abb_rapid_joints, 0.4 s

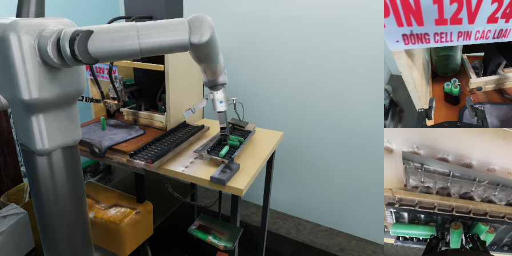R joints 96 37 -129 -71 9 5 58, 503 -335 30, 9 -17 -98, 89 45 0, 27. L joints 44 12 -16 -134 -21 22 2, 364 324 107, 94 7 -34, 7 -100 0, 56. Camera -418 -939 515, 71 60 -36, 65 -76 0
T_ROB_R: MoveAbsJ [95.8,36.9,-128.5,-70.9,8.6,5.0,58.0], vmax, fine, tool0;
T_ROB_R: g_MoveTo 27.3;
T_ROB_L: MoveAbsJ [44.5,12.0,-16.0,-133.7,-20.7,21.6,2.5], vmax, fine, tool0;
T_ROB_L: g_MoveTo 55.8;

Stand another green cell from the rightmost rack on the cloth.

T_ROB_R: MoveAbsJ [95.8,36.9,-128.5,-71.0,8.3,5.0,57.7], vmax, fine, tool0;
T_ROB_R: g_MoveTo 0.0;
T_ROB_L: g_MoveTo 55.9;
